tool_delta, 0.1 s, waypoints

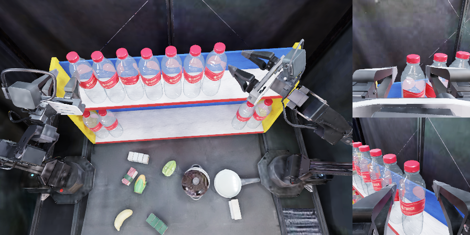R 159 485 379, -73 0 68, 68 -1 73, 52. L -295 482 341, 13 -1 99, 99 0 -13, 51. Camera 1038, -1 91 41, 100 1 0

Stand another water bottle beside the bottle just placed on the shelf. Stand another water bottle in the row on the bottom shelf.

R505496509501500501501 L499504500499500502501
